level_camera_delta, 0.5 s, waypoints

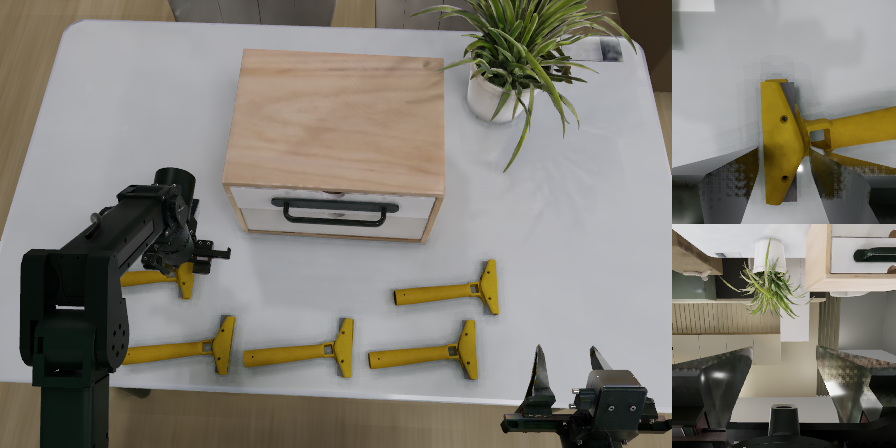R 263 644 108, 1 25 97, -100 -1 1, 59. L -275 939 313, -9 100 -4, -99 -9 6, 37. Camera 969, 0 92 39, 100 1 0

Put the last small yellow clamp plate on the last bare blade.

R500500500500500500501 L498404466521501498523
